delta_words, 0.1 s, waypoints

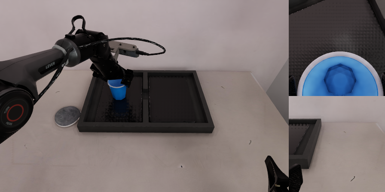R 316 368 171, 5 17 98, 100 -4 -5, 94. L -93 419 498, 15 90 40, 94 0 -35, 83. Camera 512, 0 70 71, 100 -1 0

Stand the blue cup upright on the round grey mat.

L right 3 away 3 tipaway 1 close 13
